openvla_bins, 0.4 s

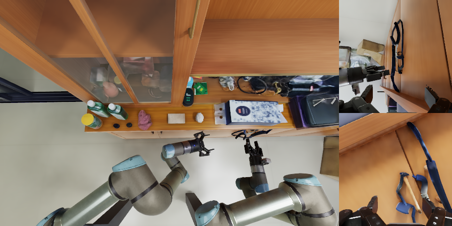R 569 191 1074, 7 -87 49, 89 28 37, 77. L 265 184 986, 91 -10 40, -22 -94 26, 88. Camera 926, 1 -27 -96

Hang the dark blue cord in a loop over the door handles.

127 134 121 127 128 128 254 128 128 128 128 128 128 255
